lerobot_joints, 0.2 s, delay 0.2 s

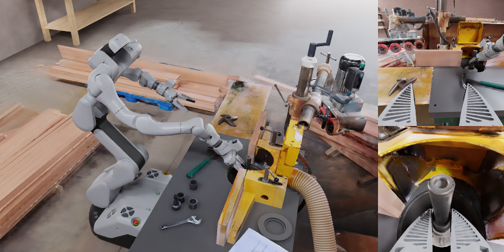R joints -7 -5 -33 -56 39 -48 -18, 774 -47 35, 67 15 -73, 21 -98 -1, 44. L joints 129 -3 -8 -162 -5 17 -7, 331 250 198, 92 -2 -39, -2 -100 1, 119. Camera 955 -1459 1288, -29 77 -56, 94 35 0
{"right_j1.pos": -7.0, "right_j2.pos": -5.2, "right_j3.pos": -33.2, "right_j4.pos": -56.5, "right_j5.pos": 38.7, "right_j6.pos": -47.8, "right_j7.pos": -18.0, "right_grip.pos": 37, "left_j1.pos": 128.5, "left_j2.pos": -2.5, "left_j3.pos": -7.9, "left_j4.pos": -162.3, "left_j5.pos": -5.1, "left_j6.pos": 16.9, "left_j7.pos": -6.7, "left_grip.pos": 99}

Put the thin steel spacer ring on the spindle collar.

{"right_j1.pos": -7.0, "right_j2.pos": -4.8, "right_j3.pos": -33.9, "right_j4.pos": -54.4, "right_j5.pos": 38.1, "right_j6.pos": -46.0, "right_j7.pos": -17.1, "right_grip.pos": 0, "left_j1.pos": 128.5, "left_j2.pos": -2.5, "left_j3.pos": -7.9, "left_j4.pos": -162.3, "left_j5.pos": -5.1, "left_j6.pos": 16.9, "left_j7.pos": -6.7, "left_grip.pos": 99}
